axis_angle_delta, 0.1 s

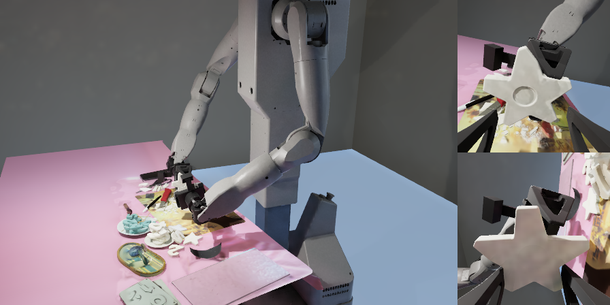R 382 -13 148, 0 100 0, 5 0 -100, 57. L 393 21 138, 0 -100 1, -98 0 21, 72. Base. Head 0 66. Camera 766 1592 878, -31 -89 -34, -94 33 0

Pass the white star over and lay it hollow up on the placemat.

right position: 0.0 0.0 0.0; rotation: -0.97 -0.16 -0.18 0.1; gripper: 1.7
left position: 0.0 -0.2 -0.2; rotation: 0.97 -0.12 0.21 0.3; gripper: 7.3
